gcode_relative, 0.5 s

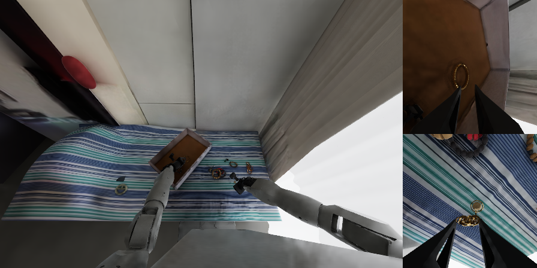R 371 -223 61, 12 10 -99, 64 -77 0, 44. L 596 208 57, 68 -45 -58, 26 -59 76, 27. Base. Camera 159 58 1041, 59 0 -81, 0 -100 0

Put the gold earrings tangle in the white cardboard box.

T1 G91 G1 X5.3 Y15.2 Z15.0 A6.8 B3.5 C-13.7 S37.7
T2 G91 G1 X-15.9 Y-13.6 Z55.8 A0.3 B-3.3 C-2.1 S28.7
